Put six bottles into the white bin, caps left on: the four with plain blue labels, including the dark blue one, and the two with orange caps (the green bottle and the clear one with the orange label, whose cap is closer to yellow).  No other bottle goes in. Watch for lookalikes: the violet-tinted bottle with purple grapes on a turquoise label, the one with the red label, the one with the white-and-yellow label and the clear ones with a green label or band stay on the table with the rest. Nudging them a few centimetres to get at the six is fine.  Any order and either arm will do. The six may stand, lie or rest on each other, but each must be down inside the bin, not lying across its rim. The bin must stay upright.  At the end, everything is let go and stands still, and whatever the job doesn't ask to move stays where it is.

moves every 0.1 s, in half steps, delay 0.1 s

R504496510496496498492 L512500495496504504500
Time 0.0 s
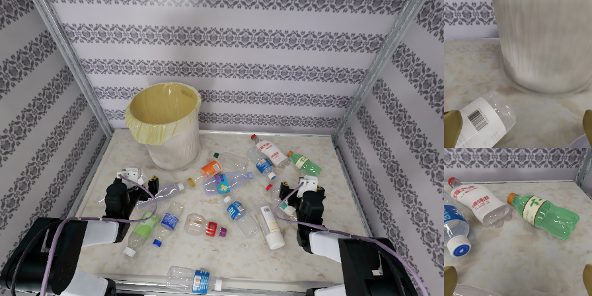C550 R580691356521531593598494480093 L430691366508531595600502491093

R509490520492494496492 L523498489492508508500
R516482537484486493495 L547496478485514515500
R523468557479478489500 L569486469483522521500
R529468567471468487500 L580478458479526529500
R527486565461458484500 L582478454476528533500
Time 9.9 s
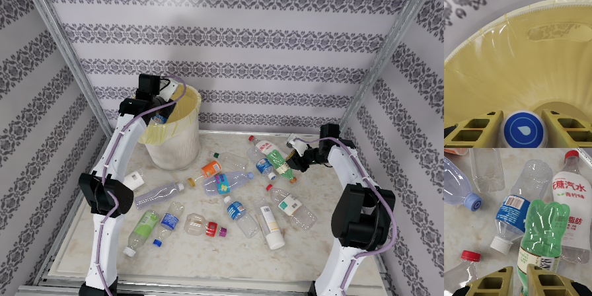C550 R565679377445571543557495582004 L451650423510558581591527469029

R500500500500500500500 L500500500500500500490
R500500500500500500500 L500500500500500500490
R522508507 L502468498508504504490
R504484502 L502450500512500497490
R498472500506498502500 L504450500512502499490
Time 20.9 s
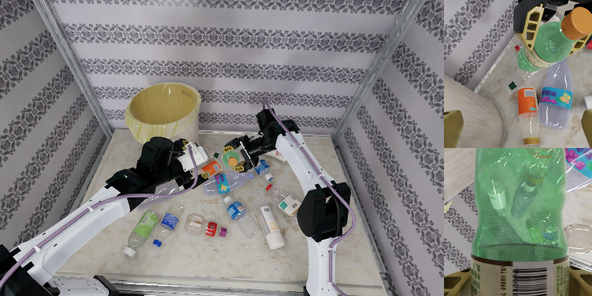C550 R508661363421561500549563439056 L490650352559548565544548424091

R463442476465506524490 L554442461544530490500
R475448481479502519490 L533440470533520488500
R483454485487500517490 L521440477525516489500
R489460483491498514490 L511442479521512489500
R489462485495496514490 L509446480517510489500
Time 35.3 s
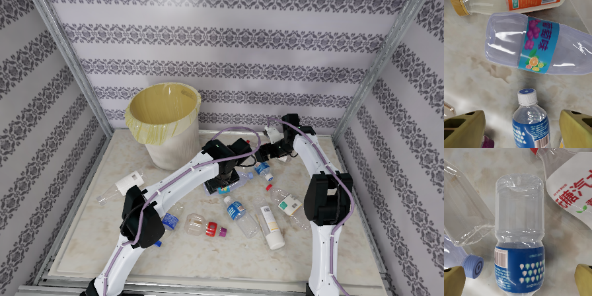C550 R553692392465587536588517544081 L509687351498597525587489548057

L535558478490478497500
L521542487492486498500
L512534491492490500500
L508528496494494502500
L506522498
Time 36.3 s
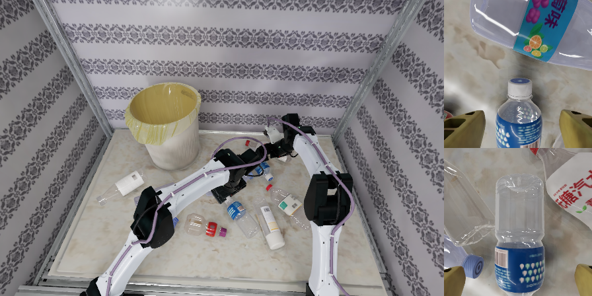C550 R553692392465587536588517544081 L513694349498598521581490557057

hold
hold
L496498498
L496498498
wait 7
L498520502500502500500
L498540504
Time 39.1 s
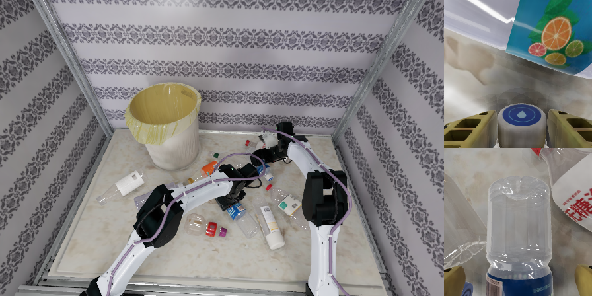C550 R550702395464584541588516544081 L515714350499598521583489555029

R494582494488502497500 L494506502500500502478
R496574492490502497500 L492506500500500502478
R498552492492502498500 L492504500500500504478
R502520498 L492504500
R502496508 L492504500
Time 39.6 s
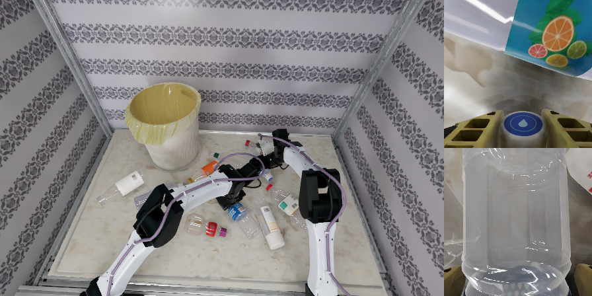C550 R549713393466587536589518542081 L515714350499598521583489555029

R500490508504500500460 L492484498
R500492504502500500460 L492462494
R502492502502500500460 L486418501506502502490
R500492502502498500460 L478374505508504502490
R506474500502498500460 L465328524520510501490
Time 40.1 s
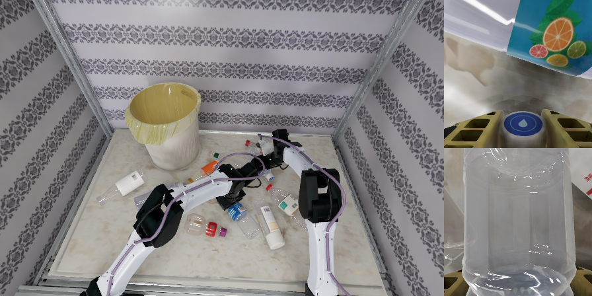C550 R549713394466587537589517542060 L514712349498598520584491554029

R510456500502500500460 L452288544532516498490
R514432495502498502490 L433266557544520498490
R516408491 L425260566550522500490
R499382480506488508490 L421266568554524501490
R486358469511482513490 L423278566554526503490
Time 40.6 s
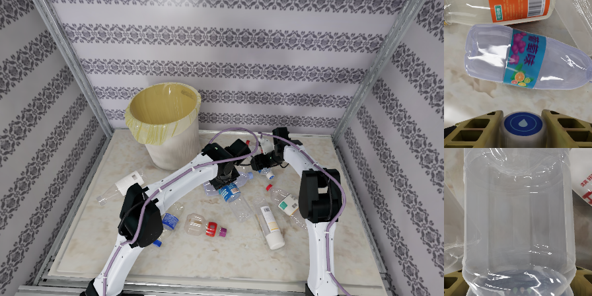C550 R549710394466587535589518542060 L506681361504592539588478541029

R458330454521468525490 L419286562556526505490
R433308445530458535490 L419282560558526505490
R413308434534448542490 L419274558562526505490
R400328419534442546490 L423262560568526501490
R387350409532436548490 L425258558572526500490
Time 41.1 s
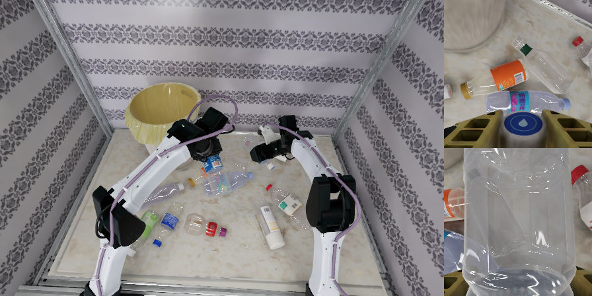C550 R541682389446573541576523561060 L492653375508580560595475520029

R377358406535432550490 L425254556576524500490
R377350410541432552490 L427252554580524500490
R381340410547432554490 L428250550584526500490
R395342411549438552490 L428248548588528502490
R405346411547440550490 L430240546592530503490
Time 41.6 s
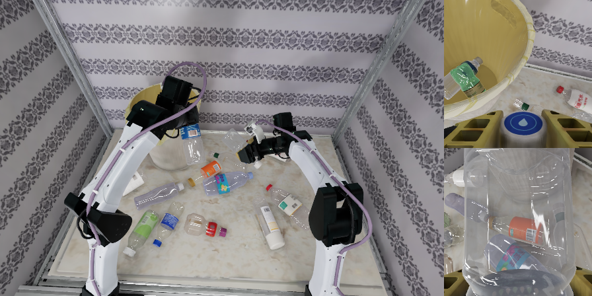C550 R519664376417549526543526586060 L476625390513556581597477500029

R424366418542448542490 L429242554599534509490
R438380425538454538490 L429250562605536515490
R457400436532462530490 L446332585591536524490
R469414441527468527490 L467406604576538530490
R482430453521476519490 L499482604552538531490
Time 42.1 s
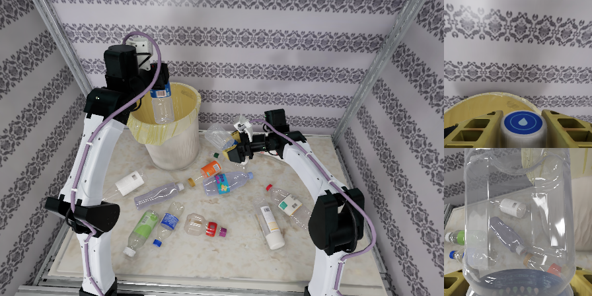C550 R507651368406530513519518596060 L456597408523518596597493478029

R492438460519482515490 L519522593535536528490
R496446464517486511490 L533534564523532523490
R498448466515488511490 L538522542521530519490
R498448468514490509490 L540528532515528515490
R498450468514490509490 L540544534511526513490
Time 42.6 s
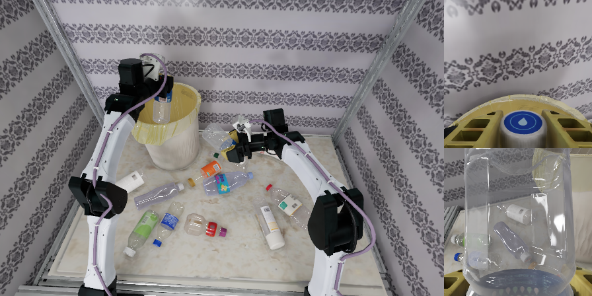C550 R506649367404527510515516598060 L458623426535526590592508462029

R499456472512490507490 L540570536503522512490
R499472480508492506490 L542588536497520510490
R498494492 L543578528498518508490
R498508500 L547566520498518506490
R500510502 L541534510502516504490
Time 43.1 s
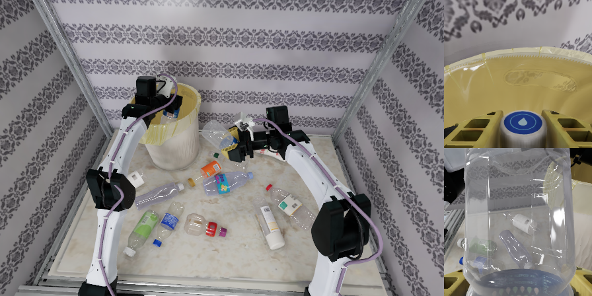C550 R506642363403522508510510599060 L462649434540540583588510453029

R500510504 L540516504504514502490
R500510504 L538488498508512500490
R500510504 L534464492512510497490
R500508504 L530454493512510495490
R500510504 L526454495512508495490
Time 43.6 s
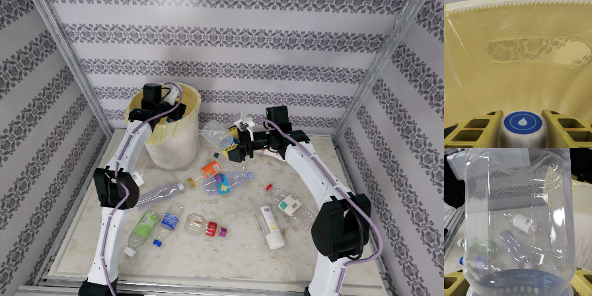C550 R506642363403522507510509599060 L464660435541545579586510450029

R500508504 L526448495514508495490
R500508504 L524450495514508495490
R500508502 L522458495512506495520
R500508502 L518460497512506497520
R500508502 L510460500512502497517
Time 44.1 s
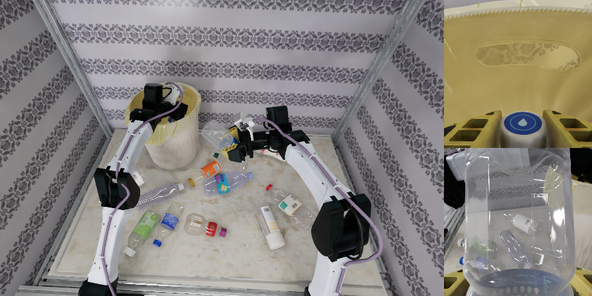C550 R506642363403522507510509599060 L467658435544544579584510447047

R500508502 L502466500510500498500
R500508502 L498472500506500498500
R500508502 L496478498
R500506502 L485470489500496500500
R500506504 L475478481492494500500
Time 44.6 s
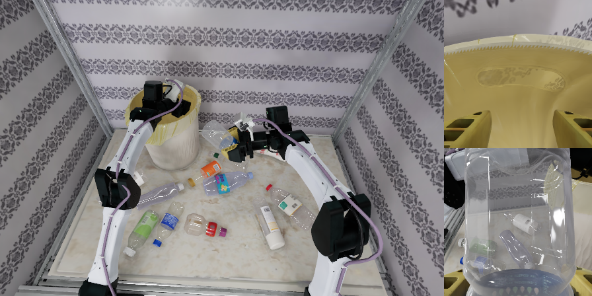C550 R506642363403522507510510599060 L468652435545538581584512447047

R500506504 L456466460484488501500
R500504504 L441440439480484501500
L421412410476476499500
L407402394472466499500
L404432377462460500500
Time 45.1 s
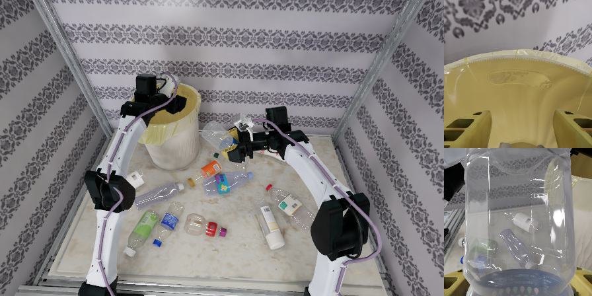C550 R506643363403523507510511599060 L462638424542542581586509450047

L407466368454456502500
L417516364444454505500
L423544364440454507500
L434564381442458509500
L445566399448464511500
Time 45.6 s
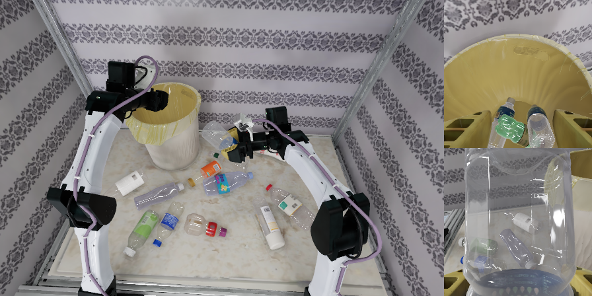C550 R506643363403523507510511599060 L450627401525557578595502468047

L459558434462474508500
L472552455470482507500
L481542471478486505500
L485532477484488505500
L485528479486490505500
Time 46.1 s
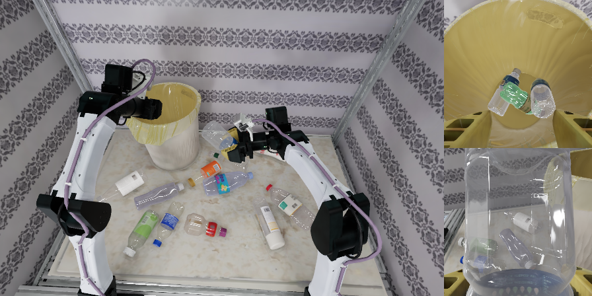C550 R506643363403523507510511599060 L447631395518566573597500476047

L485526481486492505500
L487514483490492504500
L491506486494494502500
L496502492
L498498496
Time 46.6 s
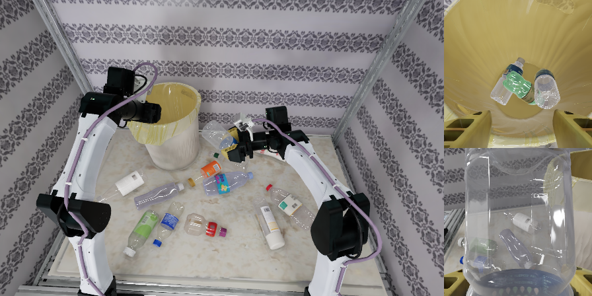C550 R506643363403523507510511599060 L445634392514570570598501480047

hold
L502504502
L502506502
L502504502
L502504502
hold
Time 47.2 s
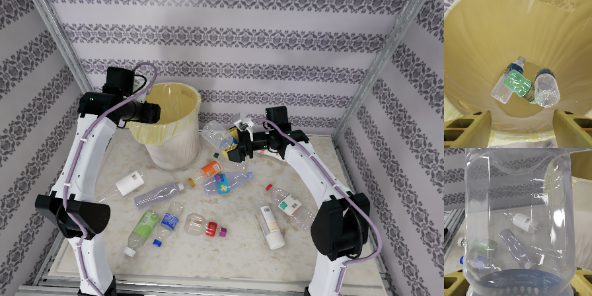C550 R506643363403523507510511599060 L445634392513570570598501480047

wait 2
L512494491502502494500
L521488479501502488500
L544474456507506476500
L563452441514506465500
L584436424522510451500
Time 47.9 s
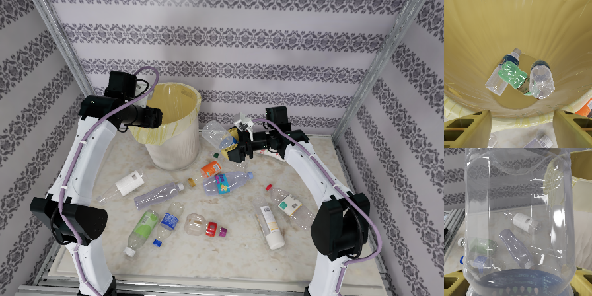C550 R506643363403523507510511599060 L448637384517573566598495480047

L598422419527512441500
L606428417527514433515
L610434420526514429515
L619448428526516427523
L625456434524518427516
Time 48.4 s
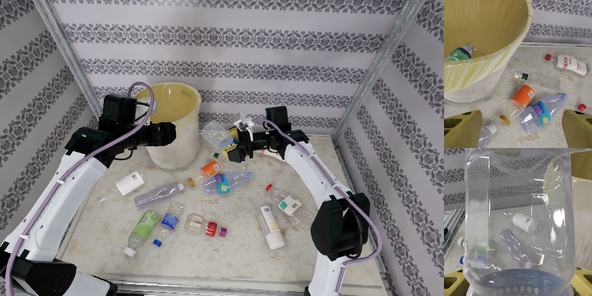C550 R506643363403523507510511599060 L467630362543556570590465473069

L620466454523516433523
L611468472521514439516
L592470493519510449509
L576470502518506457500
L554464507518504465500
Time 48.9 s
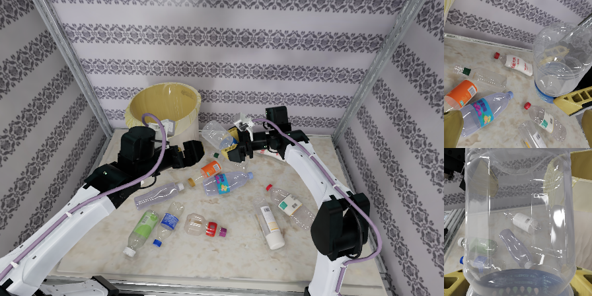C550 R506643363403523507510511599060 L487634352563538567573442464092

L543464510517502471500
L525466513515500479500
L515468513513498485500
L507474514511498489500
L505480514510498494500
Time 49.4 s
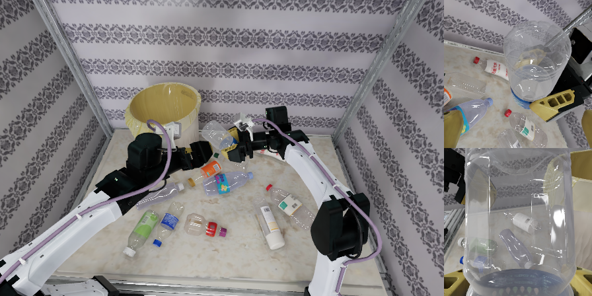C550 R506643363403523507510511599060 L492632352568529568566436461092

L505484512510500494500
L505484512508500496500
L504488510508500496500
L502494508
L502498508
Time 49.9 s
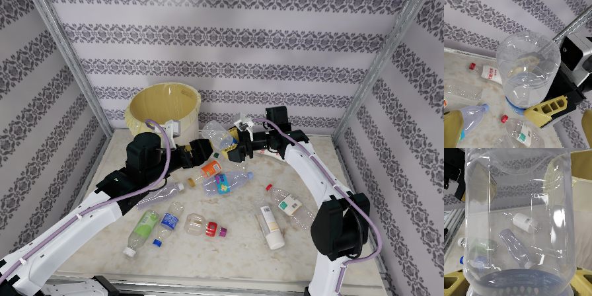C550 R506643363403523507510511599060 L493629353568524569564436458092

L500506506
L500510504
L502510502
L502510502
L500508502
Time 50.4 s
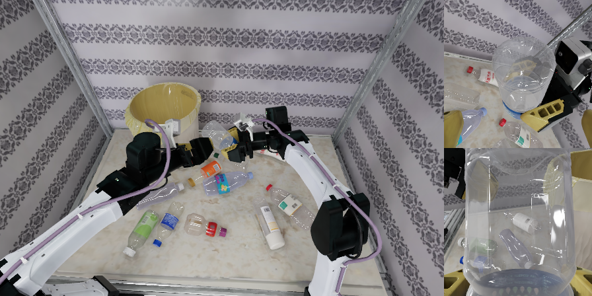C550 R506643363403523507510511599060 L493629353569523569564436458092

L500506500
hold
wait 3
L511498513500498504500
L521496529500498506500
L535490552502496508500
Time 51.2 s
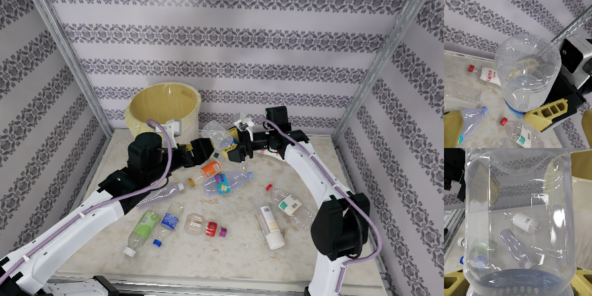C550 R506643363403523507510511599060 L494632355568525569565436460092

L541476562504496506500
L539470556506498504500
L532474548506500504500
L524480537
L517480529
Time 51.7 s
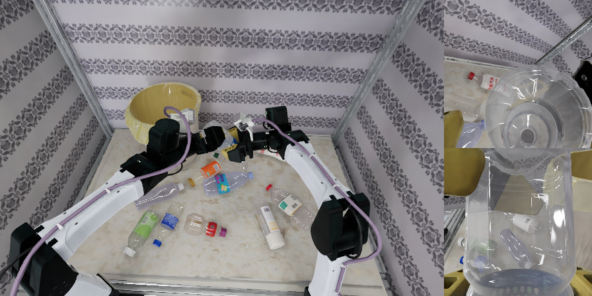C550 R506643363403523507510511599060 L502631367567526570567437460092

L509480516
L504480508
L502480502
L500482502
L500482502
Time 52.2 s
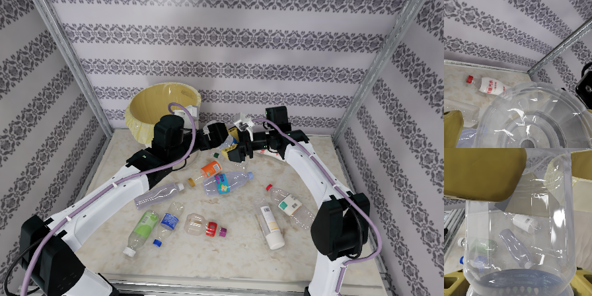C550 R506643363403523507510511599060 L503631369567526570567437460092

L500484502
L500486500
L500494500
hold
L500504502498498500460
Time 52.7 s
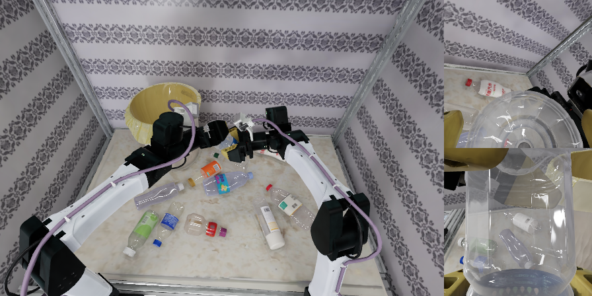C550 R506643363403523507510511599060 L503629369567526570567439458092

L500502502500498500460
L498498502500498500460
L498500502500498498460
L498500502500498498460
L498500502500498498460
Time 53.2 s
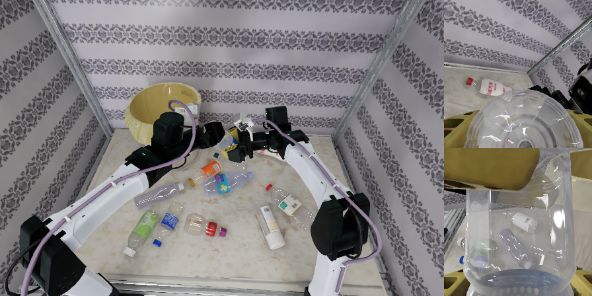C550 R506643364403523508510511599060 L503629369567526570567439458060

hold
hold
R500500500500500502521
R500500500500500502521
R500500498500500502519
hold
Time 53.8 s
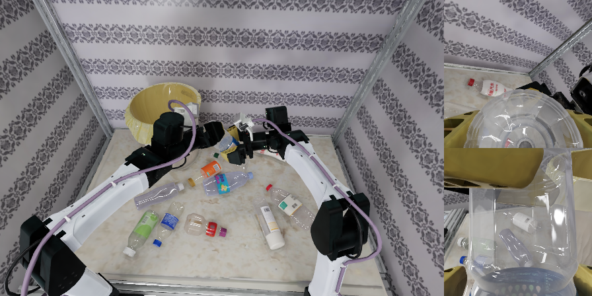C550 R506643364403523508510511599079 L503629369565526571568439460060

L504500496
L504500496
R514498495500498500514 L504500498
R530494495500498500514
R550486492500498500507 L486490497502502504490
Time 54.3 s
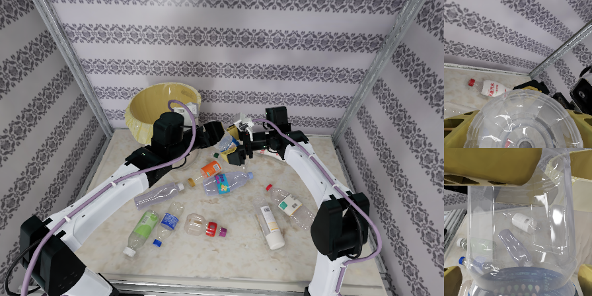C550 R506643364403523507510511599092 L503629370565526571568439460060

R572478492 L468482496504502510490
R604478495498516490500 L438456495511500519490
R626486496493532480500 L408430493517498529490
R626508496487552473500 L392382499532496534490
R618508492488566465500 L388340502544496538490
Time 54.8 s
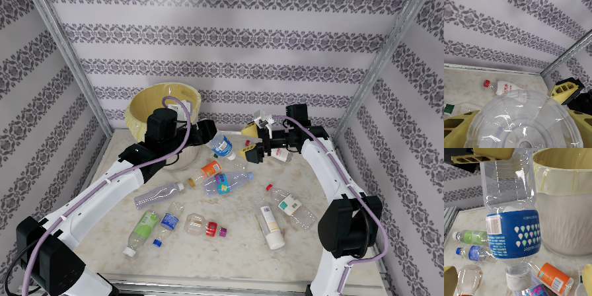C550 R527643367406528521525513596092 L492627374559531575576448461059

R600514491490576464500 L397328517550496542490
R591514510496582466500 L405342531548494546490
R593524523499590470500 L417386560543492554490
R596528533503596474500 L424440590533490560490
R602526535507600478500 L428518616517490569490
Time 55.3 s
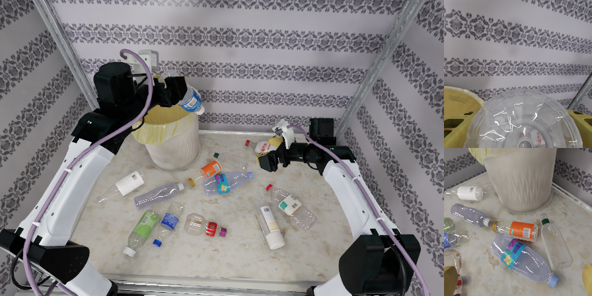C550 R541648363428547551563513577092 L473591383548511587587478455059

R602518533511600479500 L428562624508490574490
R596506529517592483500 L439606611496496572490
R585498526519584485500 L451626599487500569490
R575490520521574487500 L462644582481502561490
R569484519521566489500 L466646574479502557490
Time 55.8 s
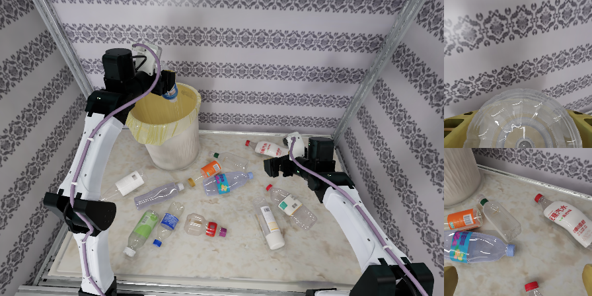C550 R556660364471555579595504532092 L459608411534525591590518461059

R557476513522552491500 L469656562475502553490
R549470512520542493500 L467654558477502551490
R537462510520530493500 L466656546474500549490
R524460507518520495500 L468652540474500547490
R516462505516514495500 L471640527474500545490
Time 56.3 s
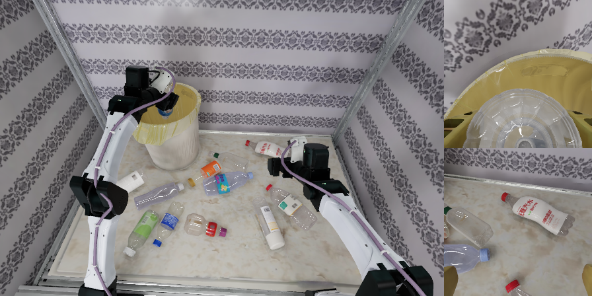C550 R562662365489553584599500513092 L455638423526547584582536455059

R512464503514512495500 L475632519474500541490
R512466501514510495500 L478604507478500535490
R510466502514508495500 L482578501481502529490
R510470502512506495500 L488540495489502519490
R506480502508504498500 L492518492493502512490
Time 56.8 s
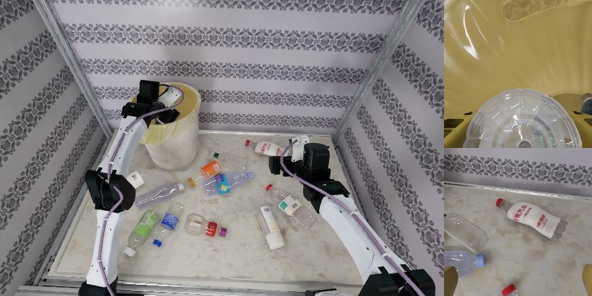C550 R563658365493549587600498509092 L452659427516560578575544450059

R504494502 L494510490494502508490
L496510490494502508490
L496510490494500506490
L498510490494500506490
L496510490494500504520
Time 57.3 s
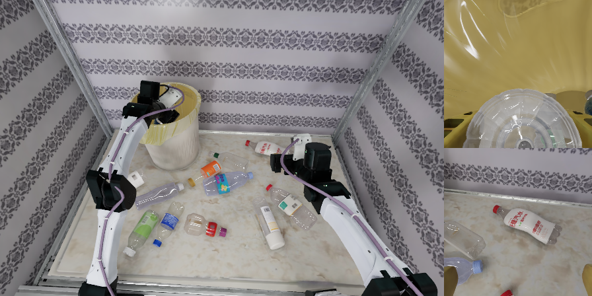C550 R564657365494547588600497508092 L451659427515561578573546450059

L496508490494500504520
L498506492496500502518
L500504494
hold
L500492498
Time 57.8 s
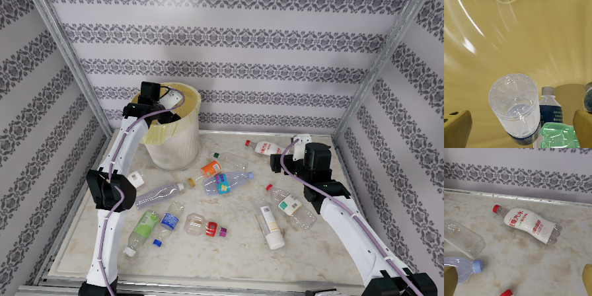C550 R564657365494547588600497508092 L450661426514564576573546449078

L496472496504498494500
L490456493505496490500
L481420485511490481500
L473384477515484473500
L462350460518478461500
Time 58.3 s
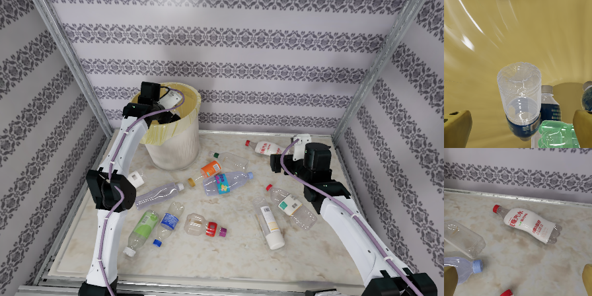C550 R564657365494547588600497508092 L450659425513564576575543451078

L457330446518474455500
L464338412508470450500
L474360387495468446500
L493420368478470451500
L503470362466472456500
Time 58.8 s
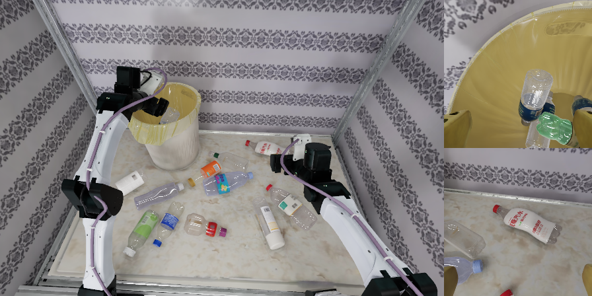C550 R564657365494547588600497508092 L443632410512557581591525469078

L510512381460478464500
L513528403465482472500
L517520441477488481500
L514512465485494487500
L509492484498496490500
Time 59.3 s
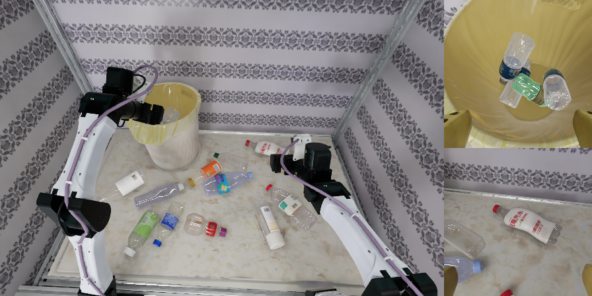C550 R564657365494547588600497508092 L443635393512571570597508476078

L505486490500498492500
L508484492502498492500
L508484492502500494500
L508482494504500494500
L508480496504502496500
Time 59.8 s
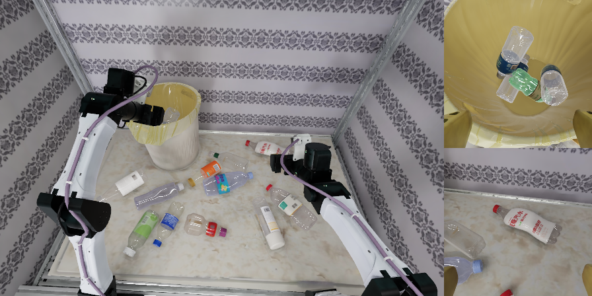C550 R564657365494547588600497508092 L443636393511572569597506478078

L506482496506502496500
L506482496506502498500
L504490498
L504500504
L502510508
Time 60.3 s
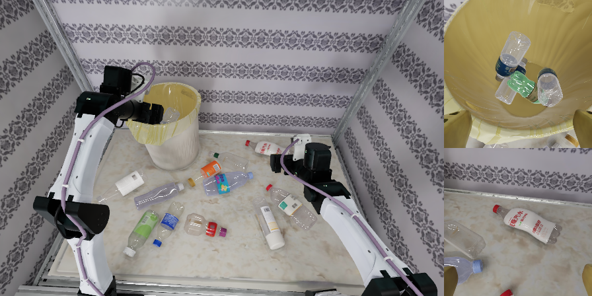C550 R564657365494547588600497508092 L444632391513570571597504478078

L500514510
L500512510
L500506508
L500500508
L500502506
